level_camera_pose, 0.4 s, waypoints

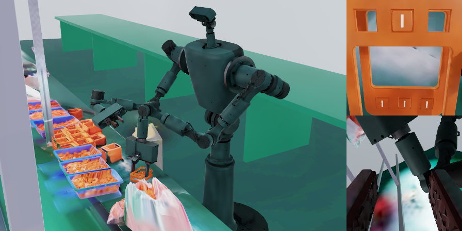R -259 675 1752, 57 1 -82, 76 -38 52, 27. L -147 830 1552, -8 99 -9, -84 -2 54, 65. Base. Camera 868, 0 34 94, 100 0 0
R435669688557501418576462552027 L463708638492599491416498554065 B500500500

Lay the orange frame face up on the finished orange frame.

R435669688557501418576462552028 L463709638492599491416498554054
